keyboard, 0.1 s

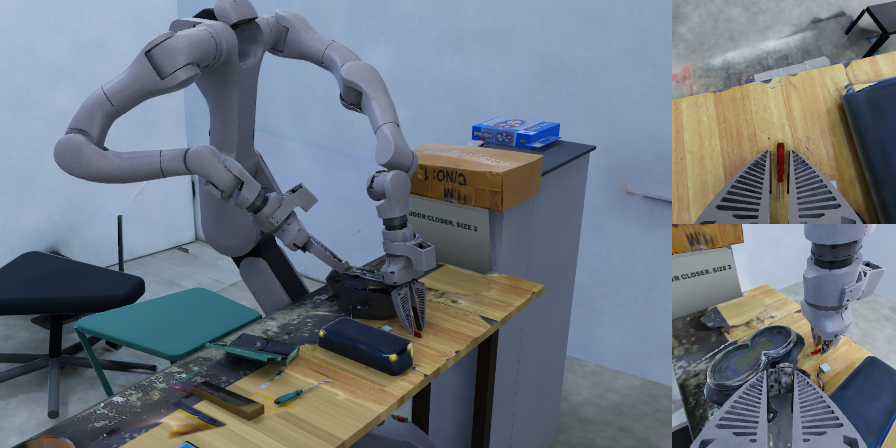R 4 701 1647, 72 67 16, 23 0 -97, 32. L 182 825 1570, 19 97 -16, -78 5 -62, 22. Camera 849, 0 34 94, 100 0 0

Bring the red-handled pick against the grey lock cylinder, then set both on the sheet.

R> x32
